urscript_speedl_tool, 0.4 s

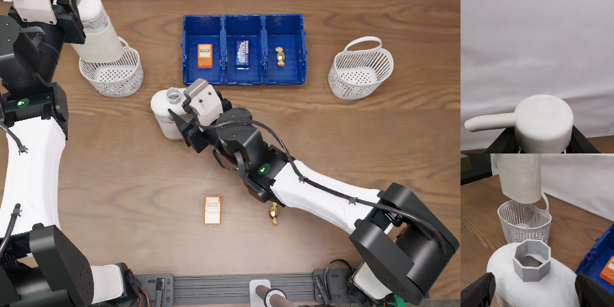R -84 714 323, -67 27 69, 72 -1 70, 59. L -280 552 464, 10 5 99, 99 1 -10, 31. Camera 908, 1 96 29, 100 -1 0

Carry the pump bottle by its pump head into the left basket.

speedl(in_tool([0.017, -0.005, 0.067, -0.03, 0.01, 0.03]), a=5) # right
rq_move(93) # right
speedl(in_tool([-0.141, -0.003, 0.017, 0.00, -0.03, -0.02]), a=5) # left
rq_move(255) # left
